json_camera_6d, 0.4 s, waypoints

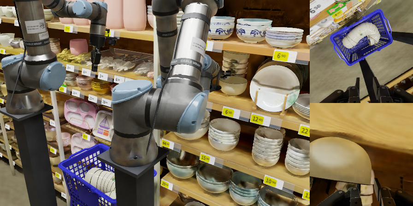R 327 -126 1391, 47 13 88, -88 -3 47, 29. L -303 -171 1414, -12 98 17, 39 20 -90, 29. Camera 485, 0 -93 -38
{"right": {"position": [0.327, -0.126, 1.391], "rotation": [-0.086, 0.992, -0.096, -0.880, -0.031, 0.474], "gripper": 0.029}, "left": {"position": [-0.303, -0.171, 1.414], "rotation": [0.914, 0.045, 0.403, 0.386, 0.203, -0.900], "gripper": 0.029}}

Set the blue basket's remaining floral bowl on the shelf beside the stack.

{"right": {"position": [0.318, -0.139, 1.368], "rotation": [-0.086, 0.992, -0.096, -0.880, -0.031, 0.474], "gripper": 0.028}, "left": {"position": [-0.304, -0.171, 1.414], "rotation": [0.914, 0.045, 0.402, 0.386, 0.202, -0.900], "gripper": 0.028}}
